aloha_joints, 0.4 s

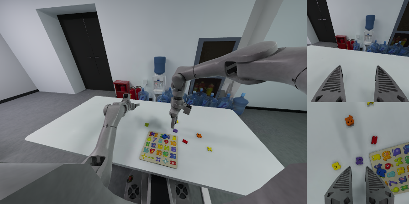R joints 17 -20 -119 -74 -103 65 -27, 309 -132 60, 4 -1 -100, -87 50 -4, 51. L joints 68 0 0 -102 -1 55 1, 510 226 124, 89 0 -46, 0 -100 0, 119. Base. Camera -238 26 581, 87 0 -50, 0 -100 -1
[1.187, 0.003, 0.005, -1.777, -0.014, 0.965, 0.010, 0.99, 0.291, -0.355, -2.083, -1.286, -1.801, 1.133, -0.470, 0.43, 0.000, 0.000, 0.000]

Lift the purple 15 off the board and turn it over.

[1.187, 0.003, 0.005, -1.777, -0.014, 0.965, 0.010, 0.99, 0.327, -0.316, -2.178, -1.313, -1.953, 0.992, -0.664, 0.43, 0.000, 0.000, 0.000]
